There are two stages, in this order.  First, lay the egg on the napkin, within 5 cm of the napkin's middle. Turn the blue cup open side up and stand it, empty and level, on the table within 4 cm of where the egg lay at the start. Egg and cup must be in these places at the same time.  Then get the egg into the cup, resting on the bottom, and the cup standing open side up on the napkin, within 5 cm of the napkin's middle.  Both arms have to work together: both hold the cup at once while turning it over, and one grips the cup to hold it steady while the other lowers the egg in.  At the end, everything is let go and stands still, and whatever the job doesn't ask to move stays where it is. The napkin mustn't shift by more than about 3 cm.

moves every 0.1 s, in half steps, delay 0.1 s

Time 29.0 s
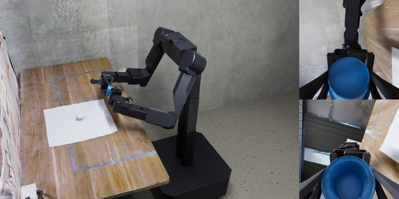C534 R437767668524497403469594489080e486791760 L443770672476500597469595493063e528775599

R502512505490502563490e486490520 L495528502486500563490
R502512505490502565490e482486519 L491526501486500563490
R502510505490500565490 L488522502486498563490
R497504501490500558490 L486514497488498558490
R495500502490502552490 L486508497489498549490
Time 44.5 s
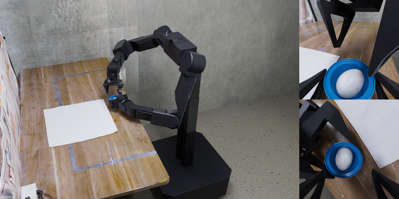C534 R439791695495595470403502522085e453739787 L441799692442517579581500559081e536790617

R445458601484494507508 L491482496
R441466589487498506500 L482466491
R457476554490498504500 L451454466502490501490
R467482534494500504500 L422450441503480503490
R483486510 L401460420504470506490
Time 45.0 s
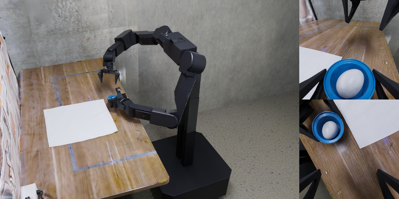C534 R430783715495592460401501514098e462728805 L437795689440520578579500561081e534788616

R490486498 L395480411503466503490
R494486493 L397496408501466498490
R494486493 L397496408503466499490
R494486493 L393490406502464501490
R494486493 L397494408503464499490
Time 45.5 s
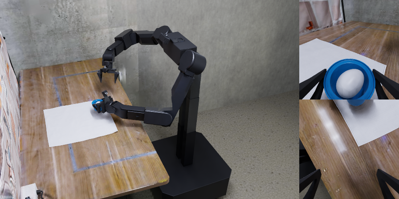C534 R429783716495591460401501515098e462728806 L413792667421518558559501581080e524783615

R496490494 L400494411502466501490
R500496496 L400498411502466501490
R501498496 L421518432503476499490
R501498496 L443538454503486497490
L472550478502492494490
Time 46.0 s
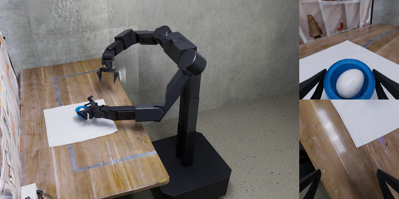C534 R429782716494591459401501515098e462728806 L392792648408516537537501593080e512776617

L488548491500496494490
L497524501
L494508504
L496502505
L498504506
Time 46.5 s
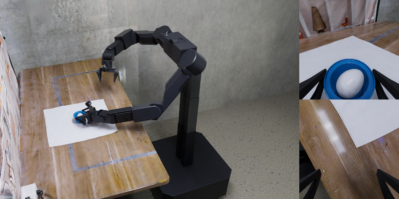C534 R428782715494591459401500515098e462728806 L389798645408517534534500594080e508773618

L498502506
L498502506
L498502506
L499502504
hold
hold
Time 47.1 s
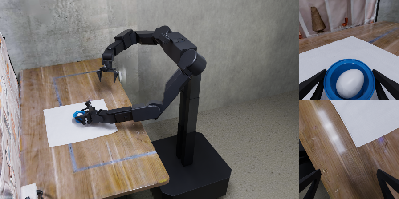C534 R428782715494591459401500515098e462727806 L389798645408517534535500594080e508773619

hold
L500502500500500500520
L500502500500500500520
L512492496502500501516
L525482491
L547464478
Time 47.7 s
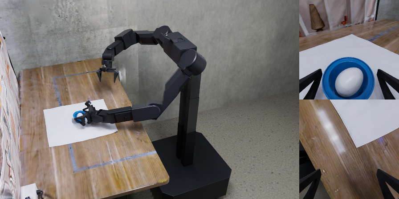C534 R428782715494591459401500515098e462727806 L389798647408519535536500593099e509774618

L566462459
L570454444500496504500
L564448452500496506500
L546452466499498508500
L534464473502498507500
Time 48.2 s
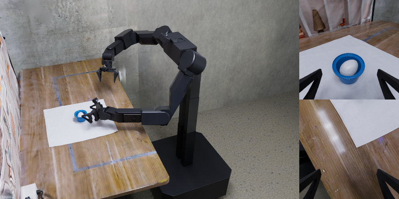C534 R428782716494591459401500515098e462727806 L402791644409519536537500593099e522781614

L520482476
L514492475
L509500478
L507502477
L507500477
L507502477
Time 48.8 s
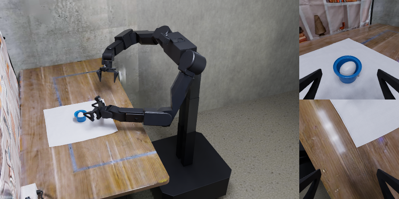C534 R428782716494591459401500515098e462727806 L405788643408517536537500593099e525783613

L507500481
L504502491
hold
hold
hold
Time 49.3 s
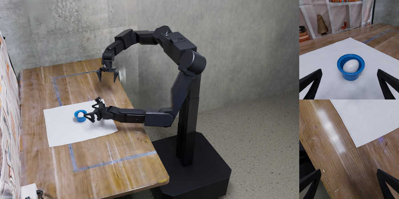C534 R428782716494591459401500515098e462727806 L406788640408517535536500593099e526783612

hold
hold
hold
hold
hold
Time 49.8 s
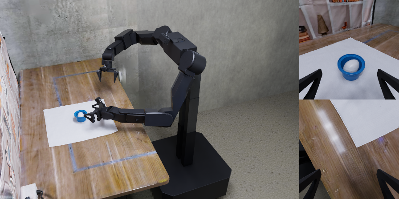C534 R428782716494591459401500515098e462727806 L406788640408517535536500593099e526783612

hold
hold
hold
hold
hold
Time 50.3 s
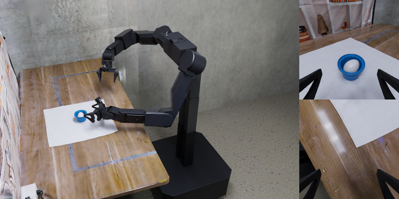C534 R428782716494591459401500515098e462727806 L406788640408517535536500593099e526783612

done
